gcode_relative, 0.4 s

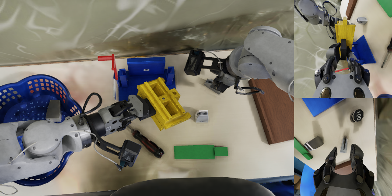R 488 -179 67, 7 19 -98, 95 -32 1, 41. L 367 39 199, 42 -84 -34, -34 20 -92, 15. Camera 189 27 908, 28 0 -96, 0 -100 0

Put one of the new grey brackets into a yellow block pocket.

T1 G91 G1 X-12.6 Y-32.7 Z4.8 A26.0 B-8.8 C-1.5 S41.9
T2 G91 G1 X-0.3 Y-0.2 Z-0.1 A0.0 B0.0 C0.0 S0.0
